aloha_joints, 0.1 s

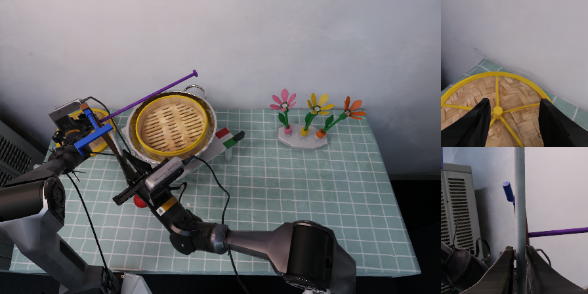R joints 75 113 -74 33 -61 -23, 252 203 335, 68 66 31, 72 -69 -11, 8. L joints 15 109 -59 -30 -22 13, 489 466 147, 80 41 -44, 50 -86 11, 39. Camera -17 -15 849, 50 1 -87, 1 -100 0
[0.265, 1.906, -1.023, -0.517, -0.375, 0.232, 0.39, 1.312, 1.975, -1.289, 0.575, -1.070, -0.393, 0.08]

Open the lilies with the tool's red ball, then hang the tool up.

[0.250, 1.942, -0.962, -0.519, -0.479, 0.257, 0.40, 1.305, 1.972, -1.278, 0.567, -1.078, -0.390, 0.00]
